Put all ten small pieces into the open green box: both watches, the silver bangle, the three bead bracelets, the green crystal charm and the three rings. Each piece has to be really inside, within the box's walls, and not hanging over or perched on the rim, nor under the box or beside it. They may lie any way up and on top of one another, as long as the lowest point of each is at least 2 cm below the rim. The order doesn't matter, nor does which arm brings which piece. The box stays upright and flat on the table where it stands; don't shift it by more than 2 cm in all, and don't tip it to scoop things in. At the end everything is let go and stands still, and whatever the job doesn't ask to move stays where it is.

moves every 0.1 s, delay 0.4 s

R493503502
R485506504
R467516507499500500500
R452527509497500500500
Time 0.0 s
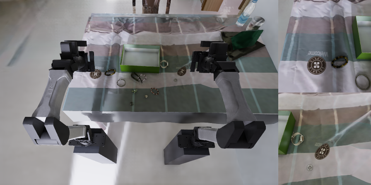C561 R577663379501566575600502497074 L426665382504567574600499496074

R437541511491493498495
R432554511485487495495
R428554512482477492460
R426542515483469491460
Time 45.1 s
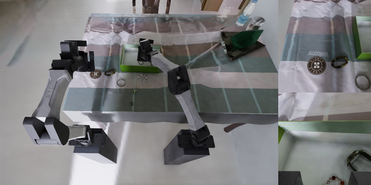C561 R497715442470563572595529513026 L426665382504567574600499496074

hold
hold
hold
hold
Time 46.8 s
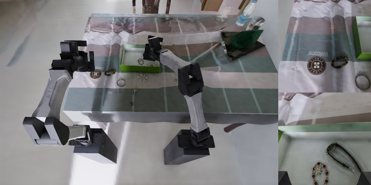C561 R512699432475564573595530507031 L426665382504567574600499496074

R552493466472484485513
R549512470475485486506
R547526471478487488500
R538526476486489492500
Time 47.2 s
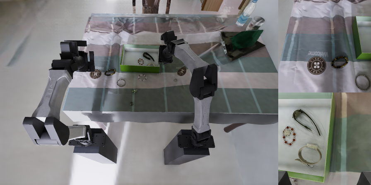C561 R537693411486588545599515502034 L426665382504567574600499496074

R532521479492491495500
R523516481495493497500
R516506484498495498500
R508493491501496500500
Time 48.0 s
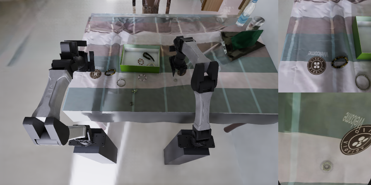C561 R560706397499600507599500512044 L426665382504567574600499496074

R502484495503497501500
R501486496502498500500
R501491498
R500498498
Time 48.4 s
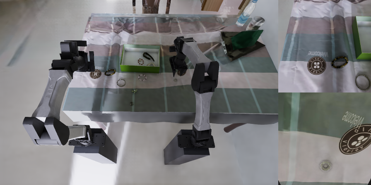C561 R561706396499600508599500513044 L426665382504567574600499496074

hold
hold
R504503501
R508505504
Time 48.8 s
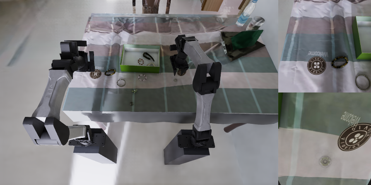C561 R561702396498599510599500515044 L426665382504567574600499496074

R517512514502500501500
R523519524505500501500
R521529528504500501500
R516540524501499501500
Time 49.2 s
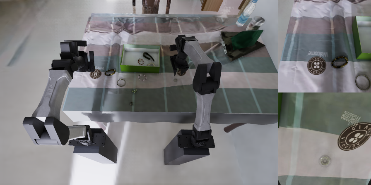C561 R561702396498599510599500515044 L426665382504567574600499496074

R508547519498498501500
R503546514497498501500
R500539510497499501500
R498534508
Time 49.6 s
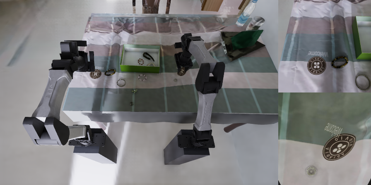C561 R569704402499598518599499513044 L426665382504567574600499496074

R498529506
R498526505498500501500
R498523504
R498520502
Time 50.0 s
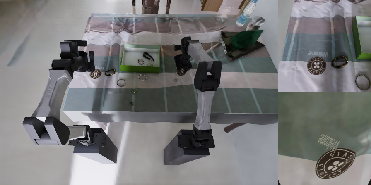C561 R571713407499598519599498514044 L426665382504567574600499496074

R498520499497500501500
R498520499496500501500
R498520497496500501500
R499518497496500501500
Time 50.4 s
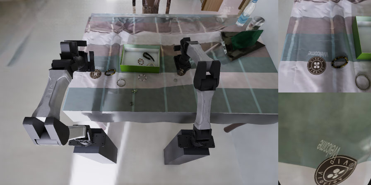C561 R571715409499598520599498514044 L426665382504567574600499496074

R499511498
R499504500
hold
hold
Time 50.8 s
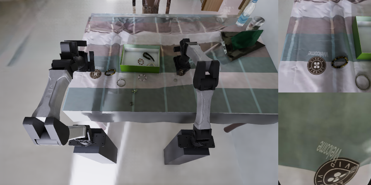C561 R571719409499598518599498514044 L426665382504567574600499496074

R500501500500500501460
R500501500500500500460
R500501500500500500472
R500501499500500500493
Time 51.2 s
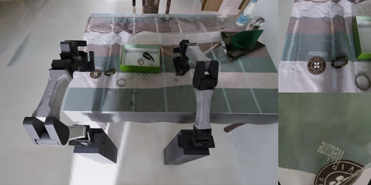C561 R570720409498598517599499515044 L426665382504567574600499496074

hold
hold
hold
hold
